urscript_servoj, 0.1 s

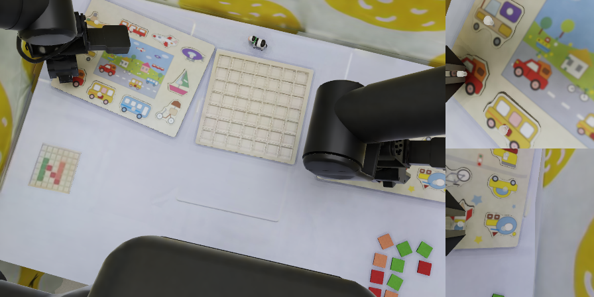R joints -100 -11 144 -108 89 -76 12, 314 -298 78, 8 -62 -78, -99 -13 0, 16. L joints -106 44 -154 -97 70 50 -13, 338 423 29, -14 27 -95, -89 -47 0, 7. Camera 149 20 821, 15 4 -99, 26 -97 0
servoj([-1.7509, -0.1838, 2.5212, -1.8892, 1.5565, -1.3293, 0.2060]) # right
rq_move(217) # right
servoj([-1.8466, 0.7688, -2.6875, -1.6998, 1.2197, 0.8730, -0.2302]) # left
rq_move(239) # left

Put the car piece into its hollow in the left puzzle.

rq_move(214) # right
servoj([-1.8505, 0.7706, -2.6873, -1.7075, 1.2232, 0.8772, -0.2254]) # left
rq_move(203) # left
